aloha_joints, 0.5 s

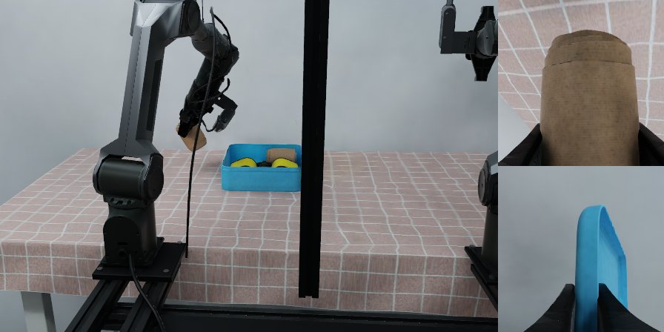R joints -11 69 -43 -8 -14 -82, 394 -352 308, 97 -15 -17, 17 -2 99, 10. L joints -14 115 -86 34 58 69, 445 284 119, 33 44 -84, -94 25 -23, 44. Camera -735 57 419, 95 6 -32, 6 -100 -1
[-0.247, 2.005, -1.493, 0.586, 1.008, 1.199, 0.44, -0.195, 1.207, -0.742, -0.138, -0.239, -1.436, 0.10]

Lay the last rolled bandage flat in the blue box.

[-0.078, 2.072, -1.723, -0.391, 1.020, 1.662, 0.37, -0.195, 1.207, -0.742, -0.138, -0.239, -1.436, 0.01]
